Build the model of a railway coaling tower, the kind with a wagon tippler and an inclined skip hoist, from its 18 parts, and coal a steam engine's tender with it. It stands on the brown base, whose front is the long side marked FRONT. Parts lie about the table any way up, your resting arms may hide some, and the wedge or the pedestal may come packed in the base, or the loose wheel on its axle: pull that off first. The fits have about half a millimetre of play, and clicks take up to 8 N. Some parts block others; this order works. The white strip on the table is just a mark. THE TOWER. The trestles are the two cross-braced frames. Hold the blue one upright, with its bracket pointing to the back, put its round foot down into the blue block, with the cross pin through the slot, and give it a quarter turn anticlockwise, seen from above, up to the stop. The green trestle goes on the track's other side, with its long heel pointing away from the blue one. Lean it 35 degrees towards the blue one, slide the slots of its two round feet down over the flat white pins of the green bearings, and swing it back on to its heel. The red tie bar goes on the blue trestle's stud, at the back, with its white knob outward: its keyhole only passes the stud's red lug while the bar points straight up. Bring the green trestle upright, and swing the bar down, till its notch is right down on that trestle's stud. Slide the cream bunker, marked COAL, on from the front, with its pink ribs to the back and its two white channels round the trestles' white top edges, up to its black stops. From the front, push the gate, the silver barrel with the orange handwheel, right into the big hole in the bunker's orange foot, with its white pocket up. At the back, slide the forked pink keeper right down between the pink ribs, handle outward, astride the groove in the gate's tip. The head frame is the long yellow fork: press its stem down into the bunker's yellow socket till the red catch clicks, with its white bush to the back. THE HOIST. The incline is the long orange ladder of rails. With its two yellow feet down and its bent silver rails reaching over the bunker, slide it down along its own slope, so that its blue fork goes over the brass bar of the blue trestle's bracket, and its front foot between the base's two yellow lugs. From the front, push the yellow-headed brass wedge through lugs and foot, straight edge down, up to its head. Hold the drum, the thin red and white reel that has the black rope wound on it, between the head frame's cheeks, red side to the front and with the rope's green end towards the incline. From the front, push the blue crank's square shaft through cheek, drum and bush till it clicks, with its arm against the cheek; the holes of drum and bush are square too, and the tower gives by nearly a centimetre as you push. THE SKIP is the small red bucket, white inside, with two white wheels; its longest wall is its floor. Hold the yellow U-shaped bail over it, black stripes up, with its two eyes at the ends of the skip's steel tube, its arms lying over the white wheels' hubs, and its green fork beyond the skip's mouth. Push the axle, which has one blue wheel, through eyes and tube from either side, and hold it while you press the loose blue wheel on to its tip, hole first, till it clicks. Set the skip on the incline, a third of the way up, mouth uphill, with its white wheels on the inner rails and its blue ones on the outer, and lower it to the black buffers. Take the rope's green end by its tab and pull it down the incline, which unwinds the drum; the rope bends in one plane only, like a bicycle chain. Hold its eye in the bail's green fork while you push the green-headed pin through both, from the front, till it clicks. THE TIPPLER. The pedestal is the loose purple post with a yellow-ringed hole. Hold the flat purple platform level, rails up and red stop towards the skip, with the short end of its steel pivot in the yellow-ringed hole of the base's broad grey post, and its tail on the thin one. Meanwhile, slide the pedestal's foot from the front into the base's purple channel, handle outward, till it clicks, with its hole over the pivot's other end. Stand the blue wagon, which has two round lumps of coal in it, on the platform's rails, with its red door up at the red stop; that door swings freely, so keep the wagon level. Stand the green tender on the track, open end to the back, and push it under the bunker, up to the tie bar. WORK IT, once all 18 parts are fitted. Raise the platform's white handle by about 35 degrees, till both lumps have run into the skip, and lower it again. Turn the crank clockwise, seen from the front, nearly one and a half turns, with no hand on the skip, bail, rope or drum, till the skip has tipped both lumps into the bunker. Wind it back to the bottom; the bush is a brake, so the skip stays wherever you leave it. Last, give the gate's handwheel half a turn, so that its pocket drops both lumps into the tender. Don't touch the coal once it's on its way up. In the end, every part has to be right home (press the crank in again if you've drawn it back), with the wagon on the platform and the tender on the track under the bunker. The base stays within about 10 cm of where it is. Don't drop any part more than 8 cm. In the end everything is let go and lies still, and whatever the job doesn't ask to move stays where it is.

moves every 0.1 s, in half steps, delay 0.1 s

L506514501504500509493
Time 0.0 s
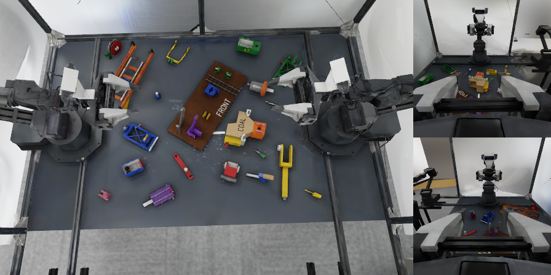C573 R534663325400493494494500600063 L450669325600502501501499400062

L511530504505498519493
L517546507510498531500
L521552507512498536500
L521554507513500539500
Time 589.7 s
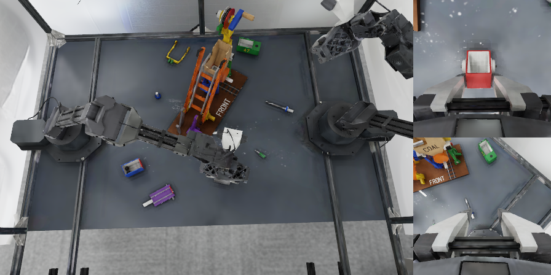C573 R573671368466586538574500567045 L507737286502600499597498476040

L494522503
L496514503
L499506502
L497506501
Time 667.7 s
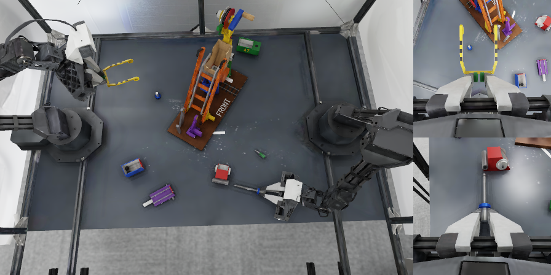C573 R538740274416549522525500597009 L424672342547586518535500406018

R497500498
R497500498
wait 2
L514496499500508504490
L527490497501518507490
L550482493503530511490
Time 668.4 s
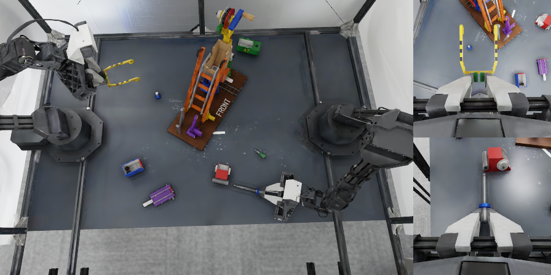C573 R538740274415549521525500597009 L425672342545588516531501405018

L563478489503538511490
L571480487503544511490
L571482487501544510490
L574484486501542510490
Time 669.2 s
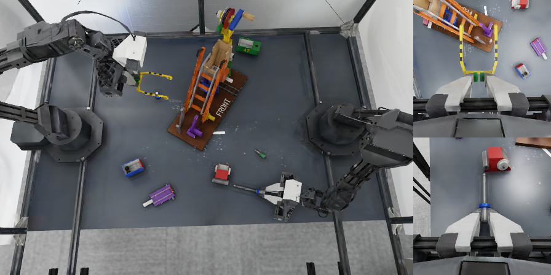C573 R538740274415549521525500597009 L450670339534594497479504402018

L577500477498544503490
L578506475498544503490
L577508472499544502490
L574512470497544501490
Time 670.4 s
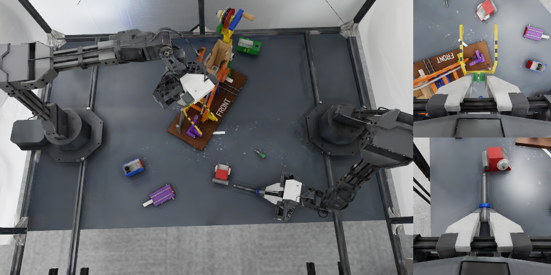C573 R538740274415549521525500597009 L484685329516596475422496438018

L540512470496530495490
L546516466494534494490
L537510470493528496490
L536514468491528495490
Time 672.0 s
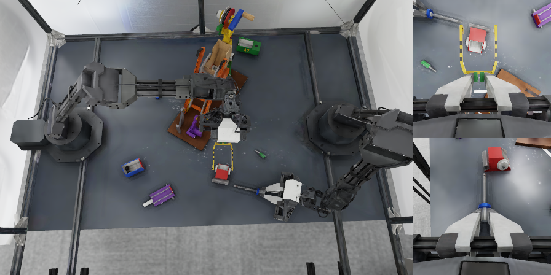C573 R538740274415549521525500597009 L507720310492590457400494506018

L517518461489526491490
L515514465489524491490
L512506470490520490490
L510498478493512492490
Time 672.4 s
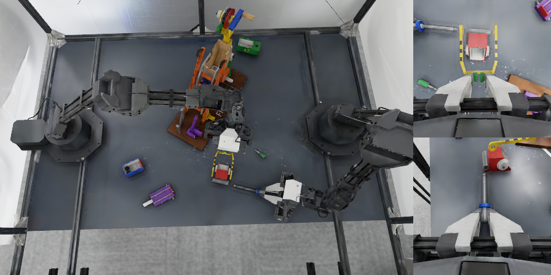C573 R538740274415549521525500597009 L509729305487588454402496520018

L509490484495506493490
L507488488495504493490
L508482491495504493490
L505482491497504494490
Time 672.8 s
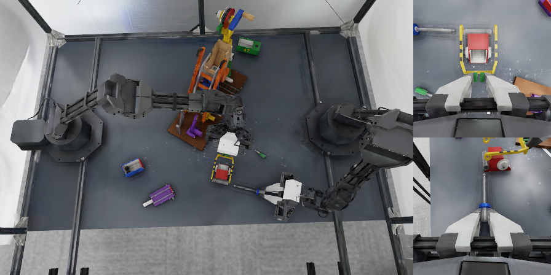C573 R538740274415549521525500597009 L510733304487587453403497522018

L505484491497502494490
L506484490497502494490
L504484489497504494490
L501478489497504496490
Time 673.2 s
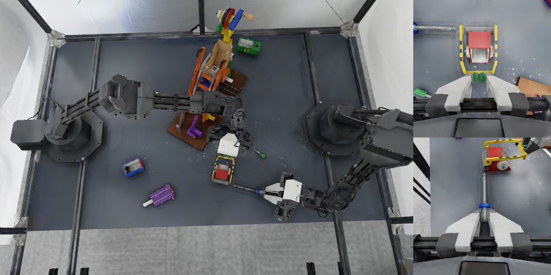C573 R538740274415549521525500597009 L510736304487587453403498523018

L500474491
L502468492496502495490
L504466493497500494490
L502466492496502495490
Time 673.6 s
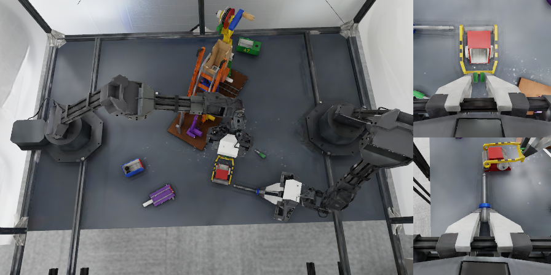C573 R538740274415549521525500597009 L510737304487587453403498523018

L501466494
L501468494
L505470496
L504476497
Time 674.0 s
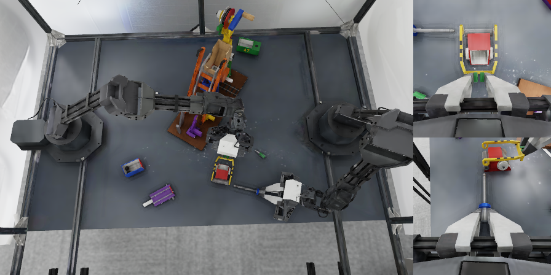C573 R538740274415549521525500597009 L510735303487587452403499524018

L503486499
L502492501
hold
hold
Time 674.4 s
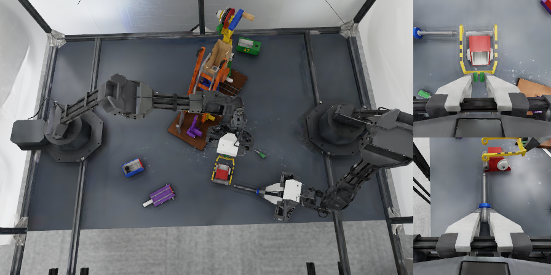C573 R538740274415549521525500597009 L510733303488586451403500524018

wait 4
L500506500501498503490
L499510502501496507490
L497518501500494512490
L497522501500496512490
L496528500500498509490
L496526503501498507490
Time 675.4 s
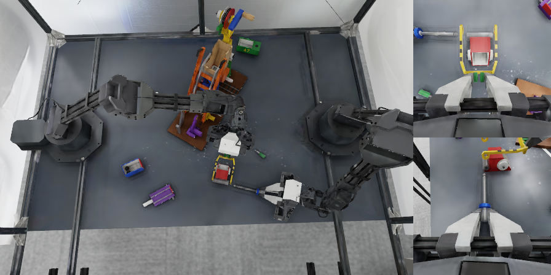C573 R538740274415549521525500597009 L510732303486586451403497523018

L497524501502498505490
L496526500502498505490
L496526503502498505490
L497520501
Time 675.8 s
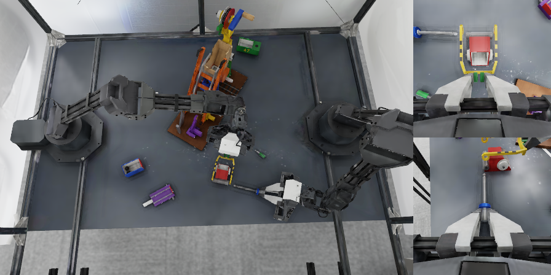C573 R538740274415549521525500597009 L510733303485586451403496523018

L498512499
L500504500
hold
hold
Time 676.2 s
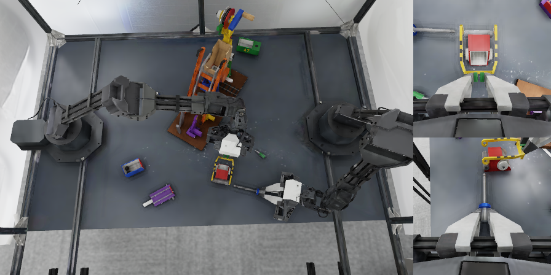C573 R538740274415549521525500597009 L510735303484586451403494522018

hold
L501504498
L501504498
L501506498
L500508500501498503490
L500506500
L501508503
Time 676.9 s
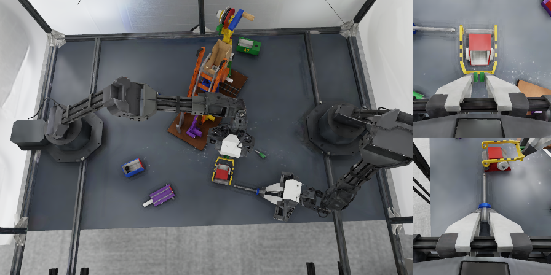C573 R538740274415549521525500597009 L510736303484586452402494521018

L500504500
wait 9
L497500501
L495502502
L496502500
L493502501
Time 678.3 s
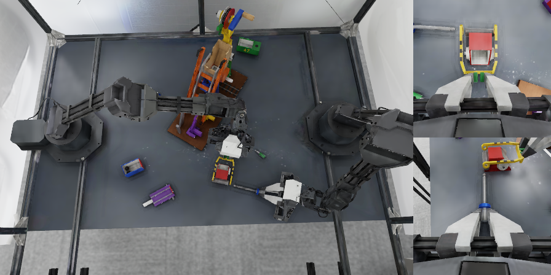C573 R538740274415549521525500597009 L510737303484586452402493521018

L493502501
L493502501
L495502502
L495502502
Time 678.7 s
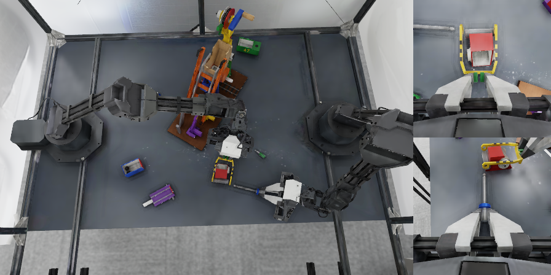C573 R538740274415549521525500597009 L510738303483586451402493521018

L495504504
L495504504
L495502502
L495502502
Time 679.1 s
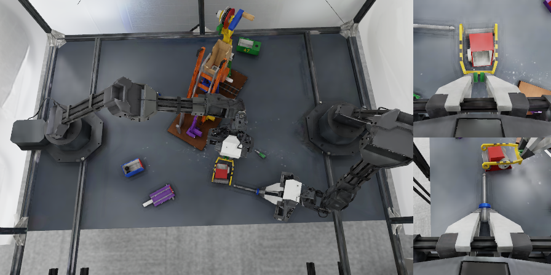C573 R538740274415549521525500597009 L510738303484586451402493521018

L495502504
L500500500
L500500500
hold
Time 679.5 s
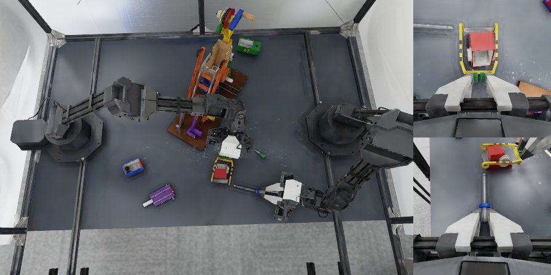C573 R538740274415549521525500597009 L509739303483586451403493521018

hold
hold
hold
L500490500
L500480500
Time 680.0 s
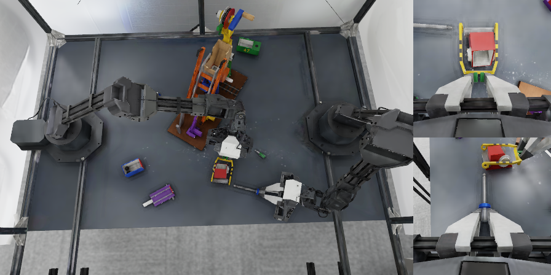C573 R538740274415549521525500597009 L509739303483586452402493521018

L501482503
L501484498
L501484498
L502484497
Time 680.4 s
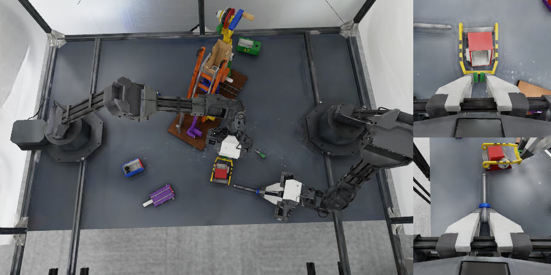C573 R538740274415549521525500597009 L509738303483586452403492521018

L504484497
L502486497
L504488497
L504490500
L504494497
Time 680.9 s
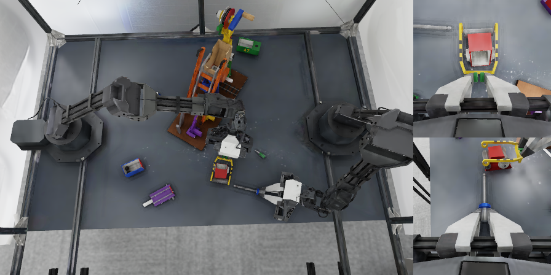C573 R538740274415549521525500597009 L509737303483586452403492522018

L503496499
L503496499
L503496499
hold
hold
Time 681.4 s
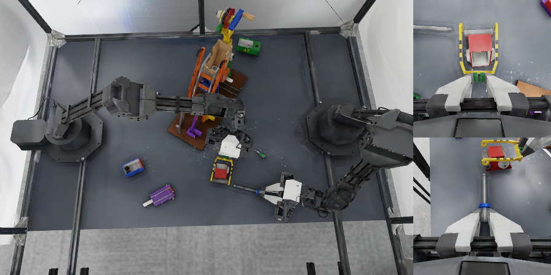C573 R538740274415549521525500597009 L509737303483586452402493521018

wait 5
L498502503502498501490
L498500503504496500490
L494502506505492498490
L491504504507492499490
L487510507507492499490
L486510504506492501490
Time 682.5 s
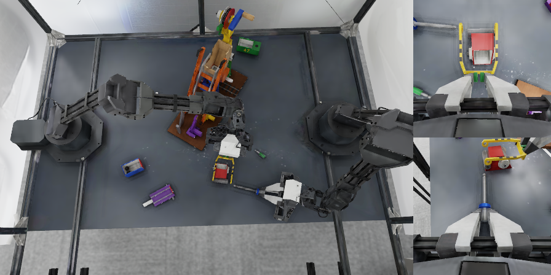C573 R538740274416549521525500597009 L509735304488588454401495516018

L488510500505496503490
L489510499
L488512498
L489510499
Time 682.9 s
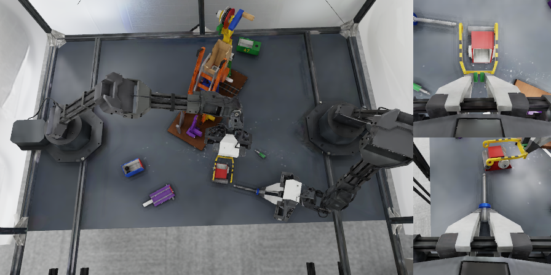C573 R538740274416549521525500597009 L509735304490589455401495514018

L489510499
L495506497
L497504498
L498504499
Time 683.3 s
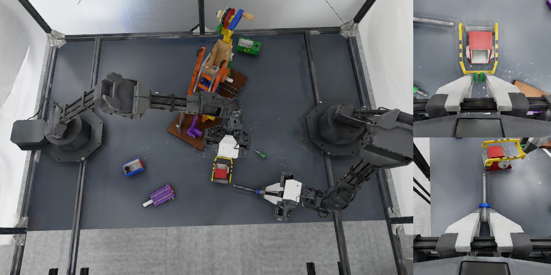C573 R538740274416549521525500597009 L508736304488589456401494514018

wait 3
L499502502
L497504501
L497506501
L497504501
L497502501
L496502503
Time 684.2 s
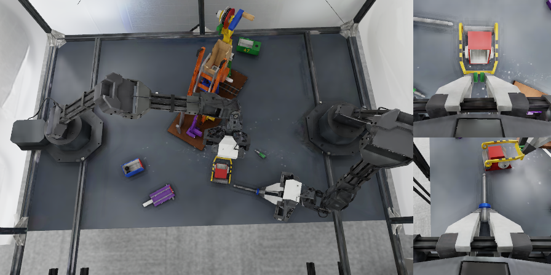C573 R538740274416549521525500597009 L508737304488589456401493514018

L497502501
L499502502
hold
L499504502
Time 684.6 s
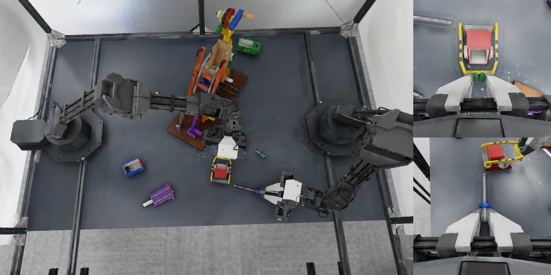C573 R538740274416549521525500597009 L507738304488589456401493513018

L500502500
L499506502
L499504502
hold
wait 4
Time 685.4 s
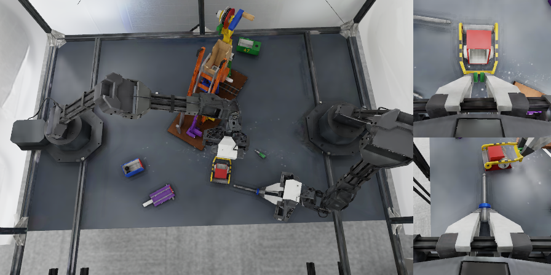C573 R538740274416549521525500597009 L507738304488589456401494513018

hold
L500502500499500497490
L501506498498500495490
L503504499498500492490
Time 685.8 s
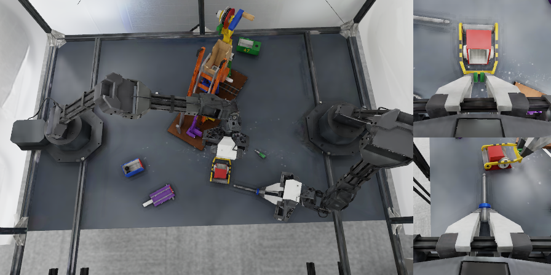C573 R538740274416549521525500597009 L507740304489589455401494514018

L503502499498500492490
L503500499499500493490
L504502500500500491490
L503500502499500493490
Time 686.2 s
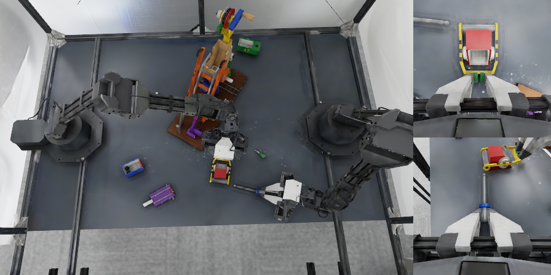C573 R538740274416549521525500597009 L507740303493589455401499515018

hold
hold
hold
hold
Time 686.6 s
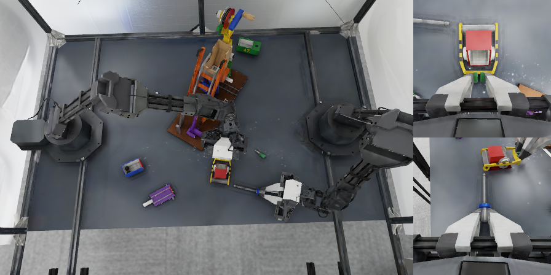C573 R538740274416549521525500597009 L507740303494589454401501515018

hold
L500498504502498501490
L499498506
L499498506
L500496504
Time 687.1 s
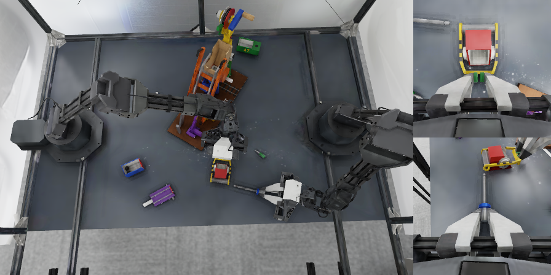C573 R538740274416549521525500597009 L507740304494589455401501515018

hold
hold
hold
hold
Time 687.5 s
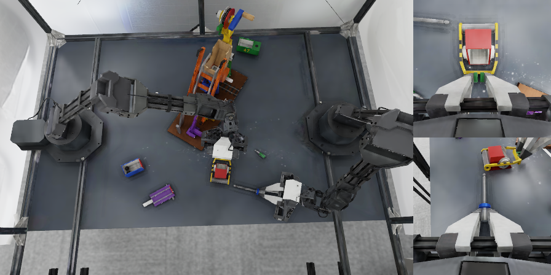C573 R538740274416549521525500597009 L507740304494589455401501515018

hold
hold
hold
hold
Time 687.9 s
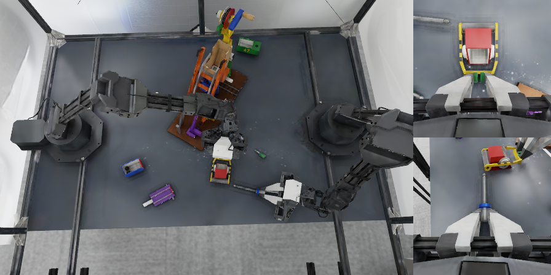C573 R538740274416549521525500597009 L507740304494589455401500514018

hold
R499500506501498503491
R495500509499496502491
R496500511
R495502518502496501492
R494500519500494500491
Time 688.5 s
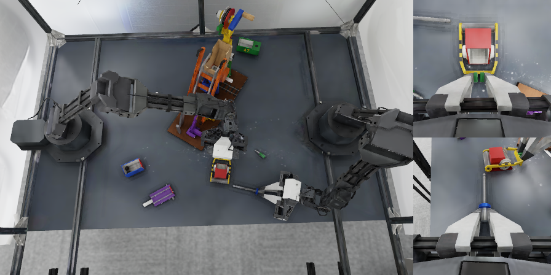C573 R537740275414548519522500598009 L507740304494589455401500514018

R496500516
R494498515497496501492
R494496515499494502492
R496494511
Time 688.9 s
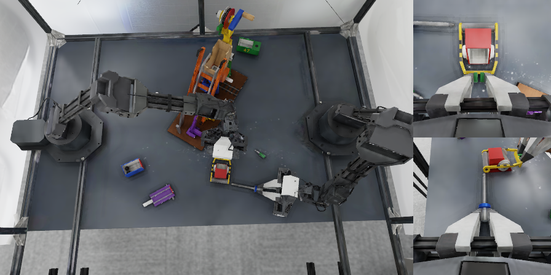C573 R536741277414548516518500598009 L507740304494589455401500514018

R496496516499496502492
R496494516497494501491
R497496514
R497496510
